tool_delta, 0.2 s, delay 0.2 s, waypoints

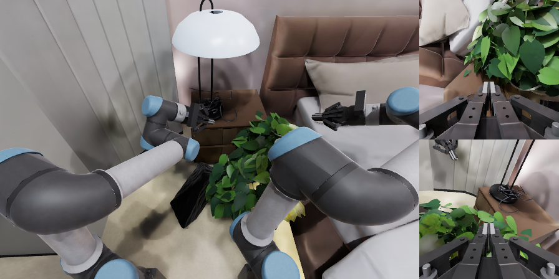R 441 535 620, -74 47 47, 39 -26 88, 1. L 5 601 665, 74 57 36, -19 68 -71, 1. Camera 1187, 0 73 68, 100 0 0

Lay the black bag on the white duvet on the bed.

R500499500500500500499 L350630437492490458499
